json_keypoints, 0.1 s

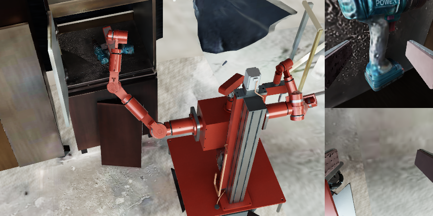R 368 -415 -338, 0 -1 -100, -1 -100 1, 94. L 591 536 106, 55 -3 -83, 83 13 55, 67. Base. Head 33 13. Camera -1464 679 2032, 63 -13 -77, -21 -98 0
{"right": {"points": [368.3, -414.2, -217.6, 368.3, -358.3, -338.1, 367.6, -472.3, -337.1]}, "left": {"points": [524.9, 540.1, 205.5, 627.3, 542.0, 129.3, 555.3, 530.7, 81.8]}, "base": [0.0, 0.0, 0.000], "head": [0.574, 0.234]}

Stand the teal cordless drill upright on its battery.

{"right": {"points": [368.3, -414.2, -217.6, 368.2, -358.4, -338.1, 367.5, -472.3, -337.0]}, "left": {"points": [524.9, 540.2, 205.4, 627.1, 541.9, 129.2, 555.4, 530.7, 81.9]}, "base": [5.4, 0.2, -0.012], "head": [0.572, 0.234]}
